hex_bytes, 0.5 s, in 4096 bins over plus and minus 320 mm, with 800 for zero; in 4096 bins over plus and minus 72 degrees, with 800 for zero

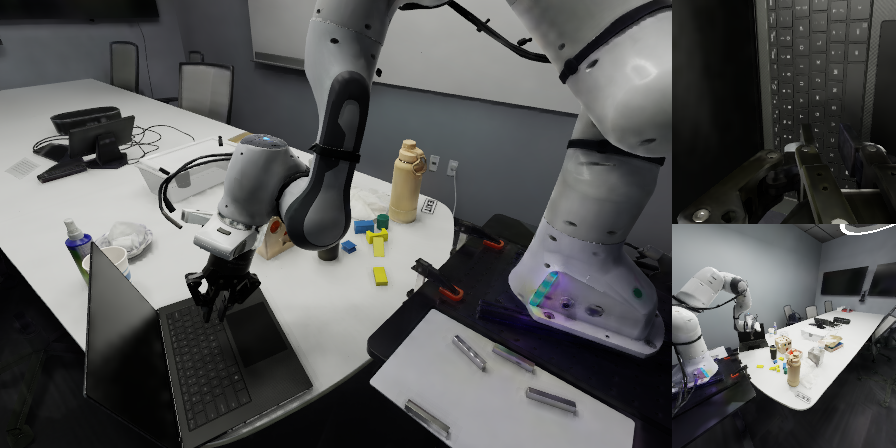R -223 496 445, -34 92 -19, 81 39 44, 23. Camera 605, 1 54 84, 100 -1 0

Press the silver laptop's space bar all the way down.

8057F47B280780280400C
